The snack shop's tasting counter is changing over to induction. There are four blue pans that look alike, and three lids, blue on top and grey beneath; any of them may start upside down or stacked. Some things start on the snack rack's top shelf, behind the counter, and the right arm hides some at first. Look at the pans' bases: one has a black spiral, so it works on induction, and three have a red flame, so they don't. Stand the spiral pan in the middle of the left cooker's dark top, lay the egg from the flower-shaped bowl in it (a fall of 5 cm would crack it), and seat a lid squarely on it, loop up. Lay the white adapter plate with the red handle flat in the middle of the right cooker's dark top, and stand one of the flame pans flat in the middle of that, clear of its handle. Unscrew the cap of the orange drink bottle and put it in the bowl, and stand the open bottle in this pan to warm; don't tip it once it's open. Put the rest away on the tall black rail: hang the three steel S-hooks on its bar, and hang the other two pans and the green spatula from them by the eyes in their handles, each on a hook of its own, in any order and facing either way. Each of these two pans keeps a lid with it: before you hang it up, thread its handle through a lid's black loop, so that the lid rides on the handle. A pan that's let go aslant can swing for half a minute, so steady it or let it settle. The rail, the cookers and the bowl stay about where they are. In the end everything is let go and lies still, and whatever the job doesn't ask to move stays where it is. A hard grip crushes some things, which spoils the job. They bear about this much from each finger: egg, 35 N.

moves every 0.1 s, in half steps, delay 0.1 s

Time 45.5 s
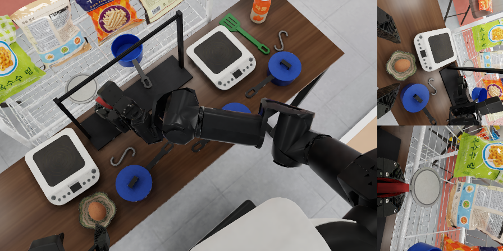C571 R430748353438560550563500578016e553693307 L436707262483574565597500526072e438670146

hold
hold
hold
R513478489 L516512524499506502506
R529456480 L533522546497514501506
R531442476 L541528553496518500505
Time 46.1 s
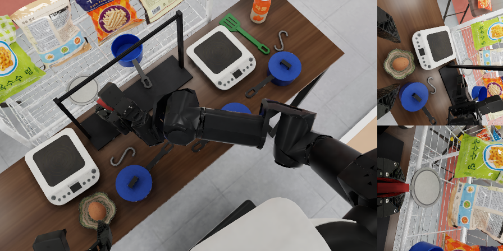C571 R432746351439561550563499578016e555694307 L438708265485574565597500523074e436670149

R518462485 L522514534497510501500
R528470484 L522514537499510502508
R549468481 L531522549497512501508
R556460480 L542526558498514499506
R533472485e536498510 L526512539500510500500
